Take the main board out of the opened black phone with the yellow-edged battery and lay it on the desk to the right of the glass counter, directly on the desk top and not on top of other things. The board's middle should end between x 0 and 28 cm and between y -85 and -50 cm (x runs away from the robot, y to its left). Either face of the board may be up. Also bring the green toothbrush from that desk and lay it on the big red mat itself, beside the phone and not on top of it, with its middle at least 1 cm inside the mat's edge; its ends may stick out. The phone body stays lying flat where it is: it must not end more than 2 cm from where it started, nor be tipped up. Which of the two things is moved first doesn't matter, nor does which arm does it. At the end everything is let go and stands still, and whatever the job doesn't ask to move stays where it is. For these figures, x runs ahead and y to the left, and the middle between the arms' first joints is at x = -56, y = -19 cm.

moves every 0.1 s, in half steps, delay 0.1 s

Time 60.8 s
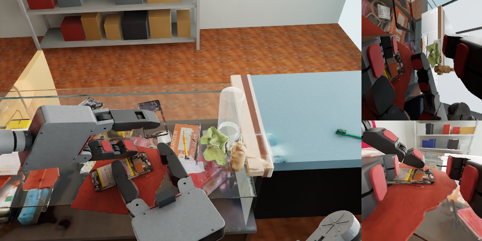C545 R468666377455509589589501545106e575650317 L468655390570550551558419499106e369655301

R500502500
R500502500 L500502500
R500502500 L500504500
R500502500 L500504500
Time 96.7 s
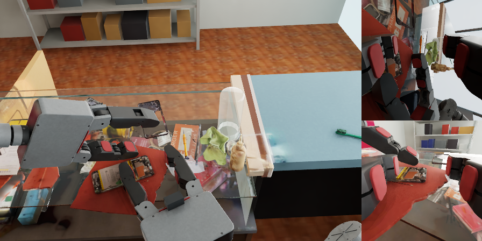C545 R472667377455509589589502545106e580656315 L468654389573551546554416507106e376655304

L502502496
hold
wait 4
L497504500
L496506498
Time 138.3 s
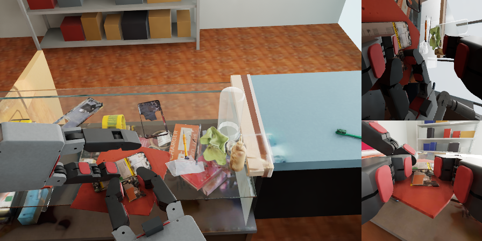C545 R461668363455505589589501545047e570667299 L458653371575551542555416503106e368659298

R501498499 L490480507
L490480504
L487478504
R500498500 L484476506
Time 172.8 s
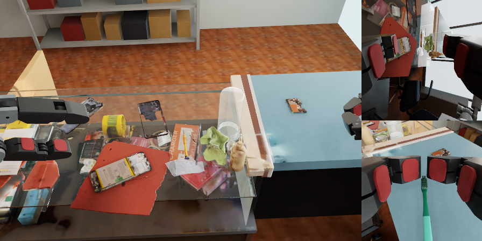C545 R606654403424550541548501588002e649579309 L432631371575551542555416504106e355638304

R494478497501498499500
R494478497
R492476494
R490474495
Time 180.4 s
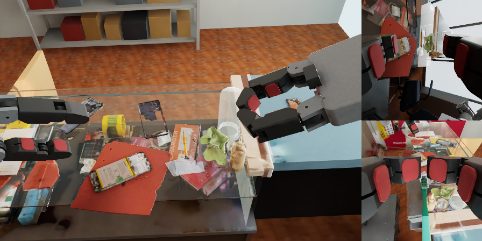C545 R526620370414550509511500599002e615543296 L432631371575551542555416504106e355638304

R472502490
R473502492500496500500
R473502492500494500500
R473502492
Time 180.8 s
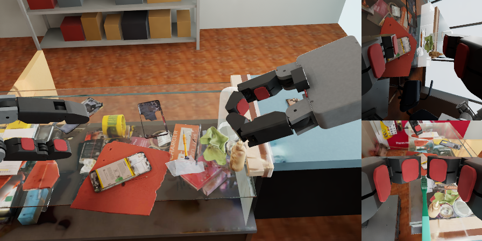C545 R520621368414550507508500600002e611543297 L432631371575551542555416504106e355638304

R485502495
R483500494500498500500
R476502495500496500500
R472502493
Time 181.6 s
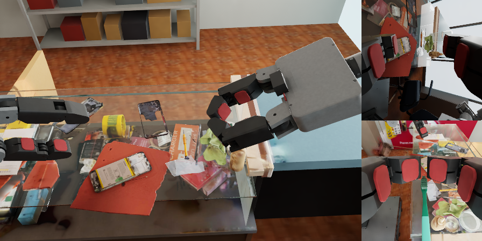C545 R510622365414551502503500600002e606543298 L432631371575551542555416504106e355638304

R482502495
R482502495500498500500
R478504493500496500500
R473504492
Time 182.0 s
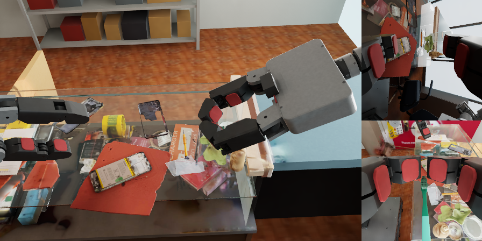C545 R505622363414551500500500600002e603543299 L432631371575551542555416504106e355638304

R472504493500496500500
R472502493
R473504492500496500500
R473502492500496500500
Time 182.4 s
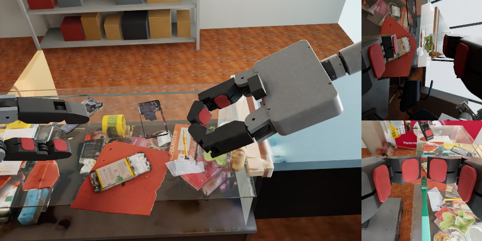C545 R500623362414551498498500600002e600544301 L432631371575551542555416504106e355638304

R480502494
R480504496499496501500
R476504495
R473506492500496500500
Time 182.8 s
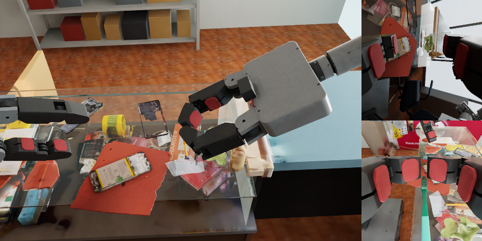C545 R495624361414550496495500600002e597545302 L432631371575551542555416504106e355638304

R472504493
R472502493500496500500
R473504492
R473504492500496500500
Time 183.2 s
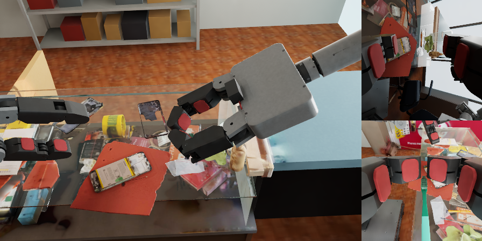C545 R489624359414550494493500600002e594547303 L432631371575551542555416504106e355638304

R476504495
R478506493
R475506493500496500500
R473504495e476512509
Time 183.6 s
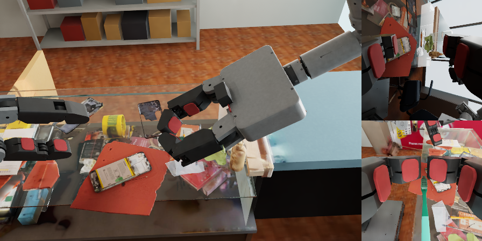C545 R484625357414550492490500600002e591548304 L432631371575551542555416504106e355638304

R473506495500496500500
R473506492
R473506492500496500500
R472506493
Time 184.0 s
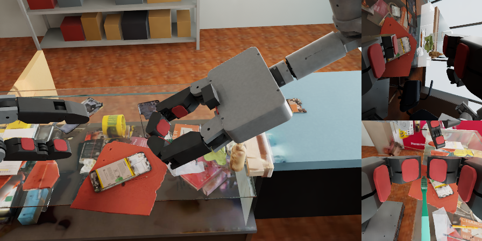C545 R478626356414550489487499599002e587549305 L432631371575551542555416504106e355638304

R476506495
R479506495499498501500
R476508495500496500500
R475510493
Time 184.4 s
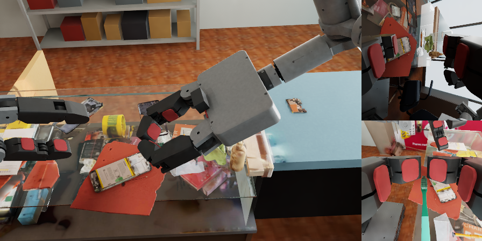C545 R473628355414550488486500599002e584551306 L432631371575551542555416504106e355638304

R473510492500496500500
R473510495
R473510495499496501500
R475510493
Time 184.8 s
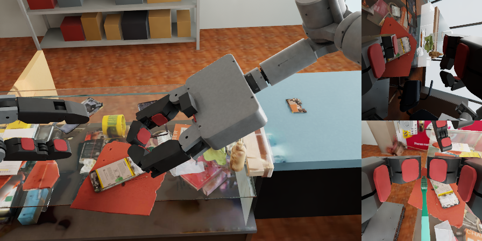C545 R468630354415550485483499599002e580554308 L432631371575551542555416504106e355638304

R482508495
R482510495499498499500
R479514495
R478516493500496500500
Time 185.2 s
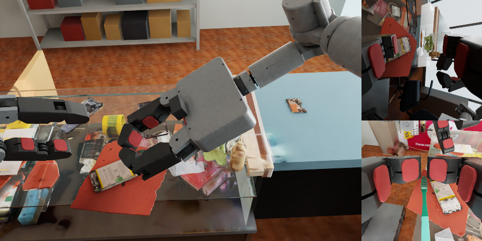C545 R463632353415550484481500598002e577557309 L432631371575551542555416504106e355638304

R478516493
R478516493
R478516493500498500500
R479516495
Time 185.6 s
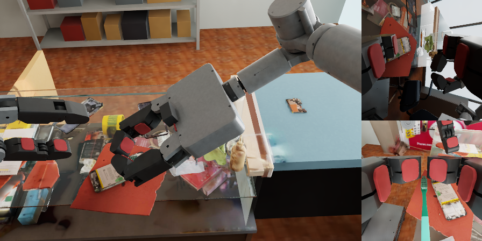C545 R458635351416550482479500598002e574560311 L432631371575551542555416504106e355638304

R480518496500496500500
R482520495e497518514
R483522494e501512510
R485524495
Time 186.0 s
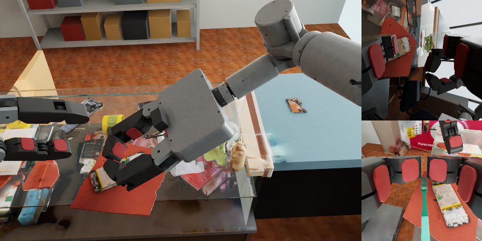C545 R454639350416550481478500597002e572563313 L432631371575551542555416504106e355638304

R483524496
R483522496500498500500
R486522497
R489524497
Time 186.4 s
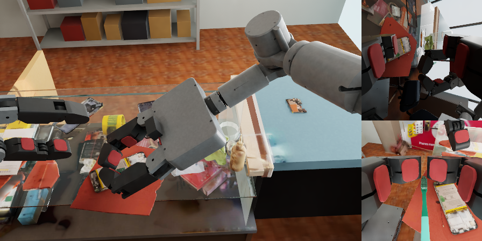C545 R451644349416550480477500597002e570566314 L432631371575551542555416504106e355638304

R489524497
R487526498500498500500
R489524497
R493514495
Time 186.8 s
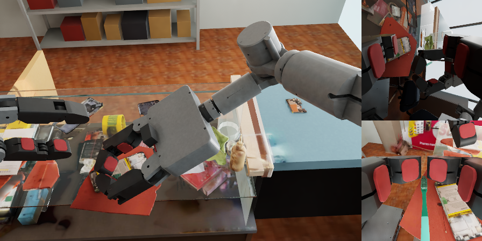C545 R448648349416550479476500597002e569569315 L432631371575551542555416504106e355638304

R494512497e508508509
R493518501e508512512
R493520498
R494516500
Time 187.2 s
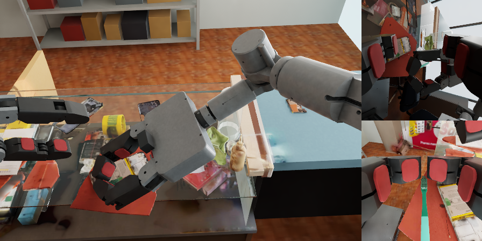C545 R446652348416550478475501597002e569571317 L432631371575551542555416504106e355638304

R496514498
R496514498
R496510501
R496508498
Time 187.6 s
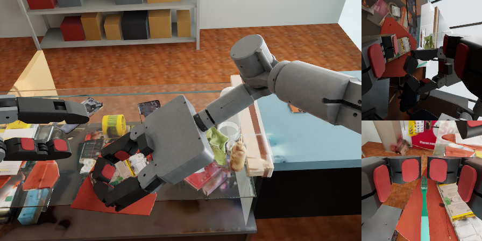C545 R446655348416550479476500597002e569573317 L432631371575551542555416504106e355638304

R496510498500498500500
R497508500e505512509
R499510499e508506509
R499510499
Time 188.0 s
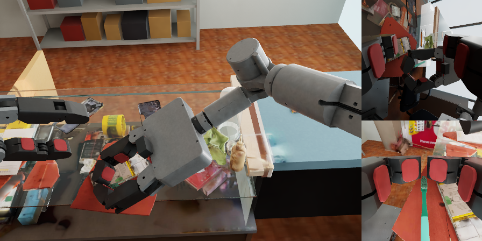C545 R445657348417551478475500597002e568575318 L432631371575551542555416504106e355638304

R497508500
R497506500
R499508499
R497506500
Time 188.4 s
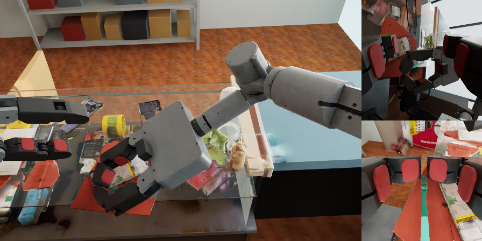C545 R445659348416550478475500597002e568576319 L432631371575551542555416504106e355638304

R497506500
R497506500
R499508499
R497508500
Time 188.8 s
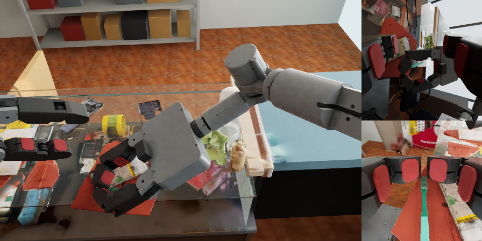C545 R444660348416550478475500597002e568576319 L432631371575551542555416504106e355638304

R497508500e505510509
R499506499e507508507
hold
hold
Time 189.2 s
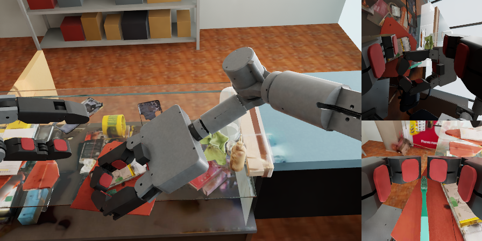C545 R443661347416550478474500597002e569577320 L432631371575551542555416504106e355638304

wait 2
R500506500
R499510499
R499512499
R500510500
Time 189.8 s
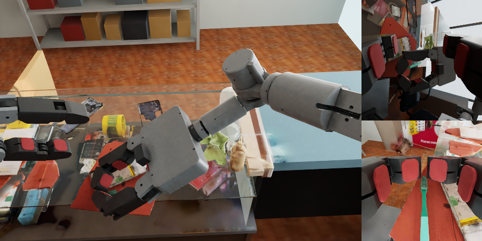C545 R443662347416550478475500597002e569578320 L432631371575551542555416504106e355638304

R499510499
R499506499
R500506500
R500506500
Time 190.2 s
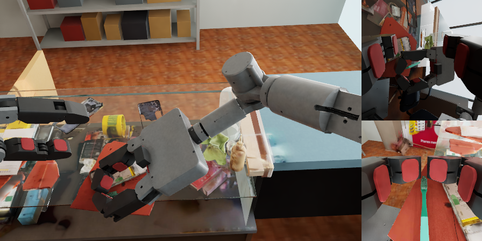C545 R443664347416550478475500597002e569579321 L432631371575551542555416504106e355638304

R500506500
R500508500
R500508500
R500508500
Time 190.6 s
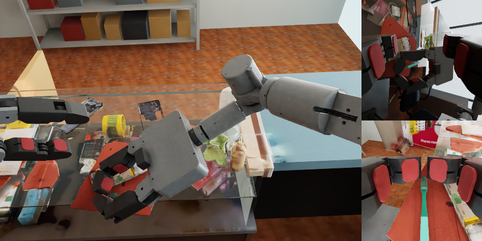C545 R443666347416550478474500597002e569580321 L432631371575551542555416504106e355638304

R499506499
R499504499
R500506500
R500508500
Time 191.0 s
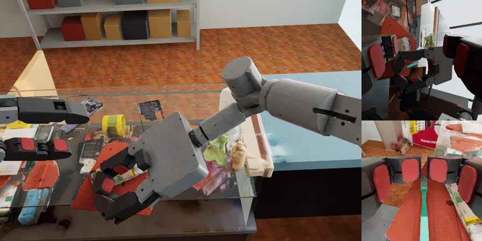C545 R443667347416550478475500597002e569580321 L432631371575551542555416504106e355638304

R500506500
hold
R499502499
hold
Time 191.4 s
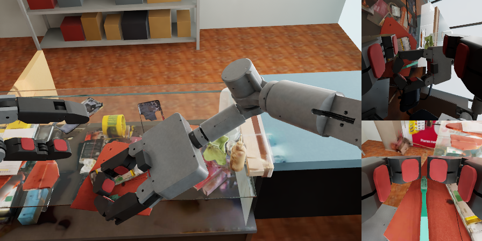C545 R443668347416550478475500597002e569581322 L432631371575551542555416504106e355638304

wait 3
R504500502500498500514
R511500503500498500507
R514500503500500500511
R514500501500500500511
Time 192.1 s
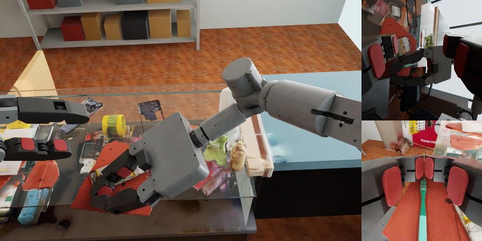C545 R444668347416550477474500597013e569582322 L432631371575551542555416504106e355638304

R513500505500500500511
R511498503500500500510
R508496500500500500526
R506494503500500500534
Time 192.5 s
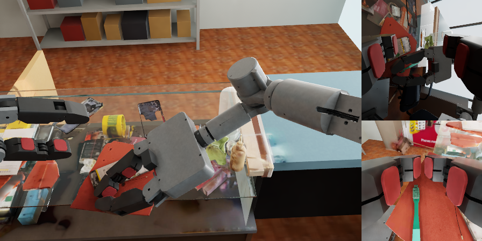C545 R446668348416550477474500597033e570581322 L432631371575551542555416504106e355638304

R504484502500500500535
R507476502500500500538
R507474502500500500507
R506474500500500500533
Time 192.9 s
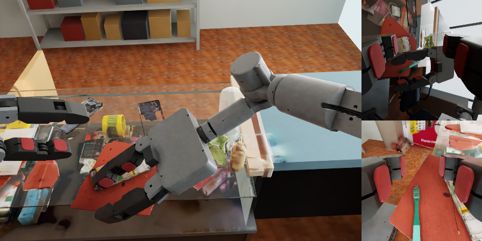C545 R448665348416550478474500597084e571579322 L432631371575551542555416504106e355638304

R504474502500500500525
R506474503500500500507
R506474500
R504472502
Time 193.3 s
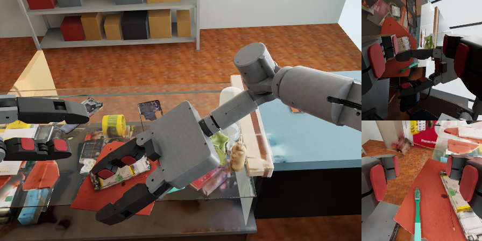C545 R449660349417550477474500597106e572575321 L432631371575551542555416504106e355638304

R506472500
R506472500
R504482502
R501494501
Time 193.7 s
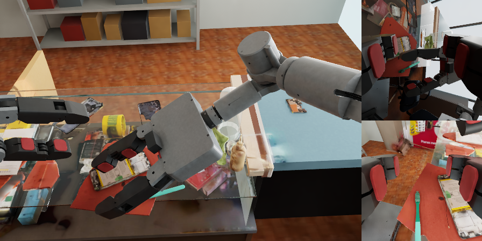C545 R450654349417550477474500597106e573573320 L432631371575551542555416504106e355638304

hold
hold
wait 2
R509510498500500500495
R516518496500498500495
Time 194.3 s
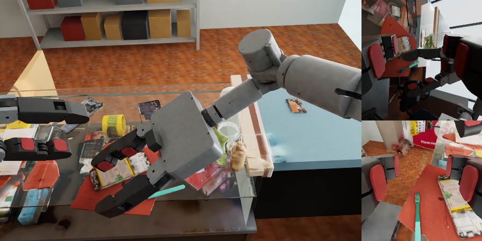C545 R450653349416550477474500597100e573572320 L432631371575551542555416504106e355638304

R518518499500498500492
R518520499499498499492
R513514499499498499509
R511514498500500500492
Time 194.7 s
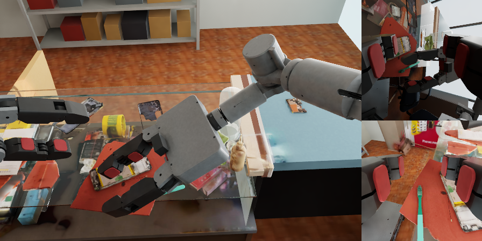C545 R454657348417550476473501596084e575574321 L432631371575551542555416504106e355638304

R516520499500500500492
R517522501
R517522501500500500505
R514522501500500500492
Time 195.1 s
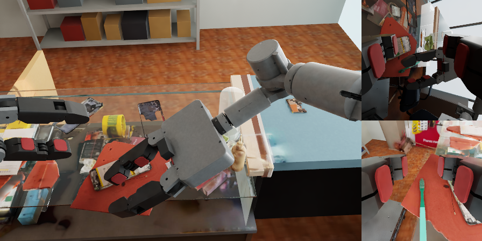C545 R457661348417550475472501596065e577575322 L432631371575551542555416504106e355638304

R511524500500500500495
R507518499
R503514500500500500495
R501512501501500501492
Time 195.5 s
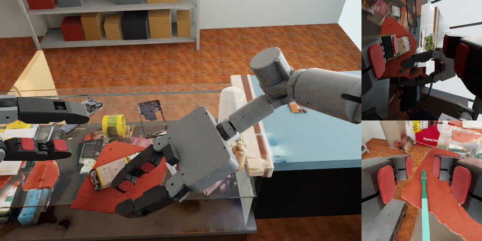C545 R459665348417551475472501596043e578576323 L432631371575551542555416504106e355638304

R501510501
R501508501500500500492
R500506500500500500492
R499504499500500500492
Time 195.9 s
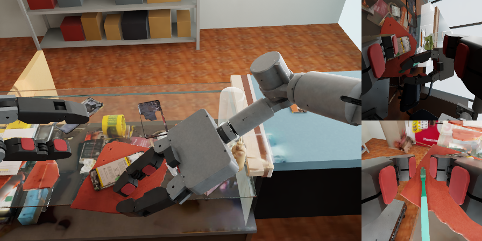C545 R459667348417550475472501596039e579577324 L432631371575551542555416504106e355638304

R500502500500500500495
R500502500500500500492
R499500499500500500495
R497500500500500500505
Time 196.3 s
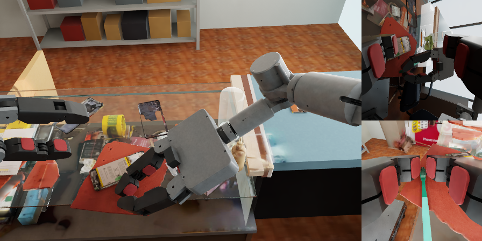C545 R459668348417550476472501596013e579577324 L432631371575551542555416504106e355638304

hold
R500500500500500500505
R497496500500500500505
R493494498500500500505
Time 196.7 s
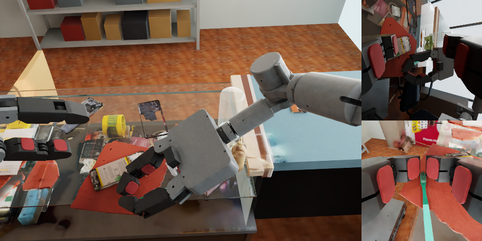C545 R459667348417550476472501596005e578577324 L432631371575551542555416504106e355638304

R486494497500500500505
R483494496500500500505
R483498496
R487498498
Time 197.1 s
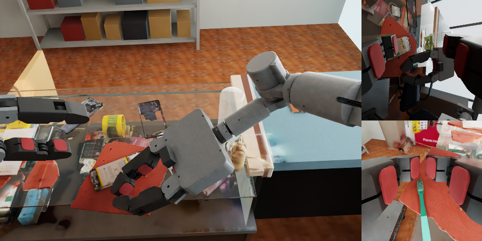C545 R456666348417550476472501596008e577577323 L432631371575551542555416504106e355638304

R489498497500500500505
R489500497500500500505
R487500498500500500505
R487500498
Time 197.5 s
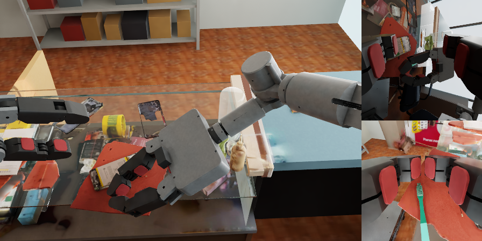C545 R454666347417550476472501596008e575578323 L432631371575551542555416504106e355638304

R490500498
R492500497500500500505
R493500498500500500505
R494500500500500500505
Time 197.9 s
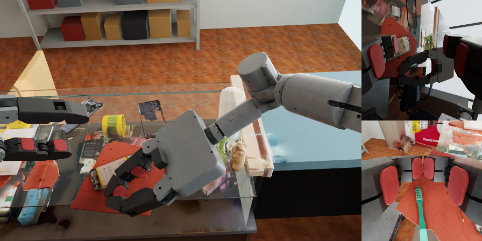C545 R452667347417551476472501596003e574578322 L432631371575551542555416504106e355638304

R494502500500500500505
R493502498500500500505
R493502498500500500505
R493502498500500500505
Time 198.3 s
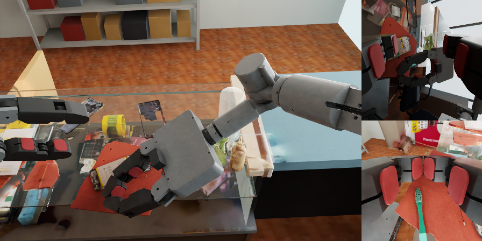C545 R451667346417551476472501596003e573579322 L432631371575551542555416504106e355638304

R493502498500500500505
R493502498500500500505
R494502500
R494504500500500500505
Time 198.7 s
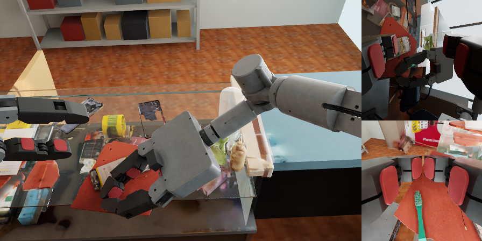C545 R450667346417551476472500596004e572579322 L432631371575551542555416504106e355638304

R494506500500500500505
R496504498
R500502500500500500505
R500500500500500500505
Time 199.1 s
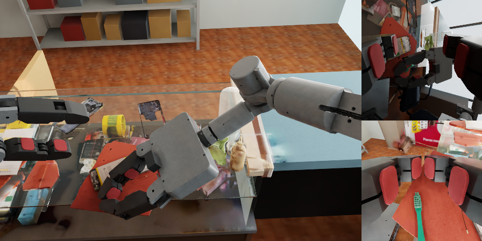C545 R449668346417551476472501596004e571580322 L432631371575551542555416504106e355638304

R500500500500500500505
R500500500500500500505
R500500500500500500505
hold
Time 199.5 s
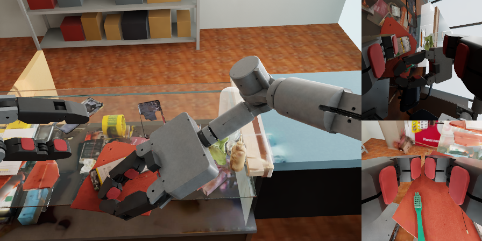C545 R449668346417551476472500596008e571580322 L432631371575551542555416504106e355638304

hold
R500500500500500500505
R500500500500500500505
R500498500500500500505
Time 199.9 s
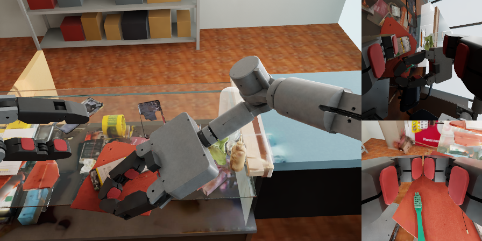C545 R449668346417551476472500596003e571580322 L432631371575551542555416504106e355638304

R500498500500500500505
hold
R500500500500500500505
R500500500500500500505
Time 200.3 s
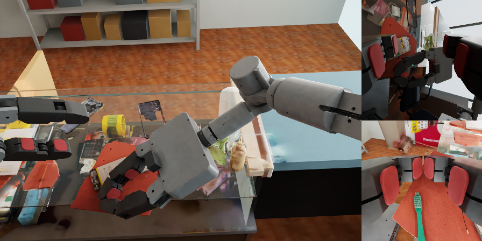C545 R449668346417551476472501596003e571580322 L432631371575551542555416504106e355638304

R500502500500500500505
R500500500500500500505
R500500500500500500505
R500500500500500500505
R500500500500500500505
R500500500500500500505
R500500500500500500505
R500500500500500500505
R500500500500500500505
R500500500500500500505
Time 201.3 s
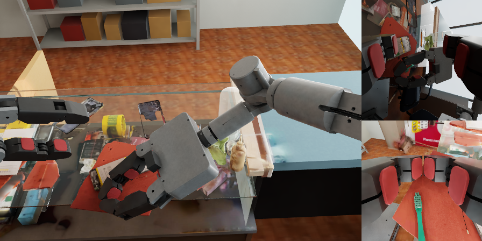C545 R449668346417551476472501596003e571580322 L432631371575551542555416504106e355638304

R500500500500500500505
R500500500500500500505
hold
R500500500500500500505
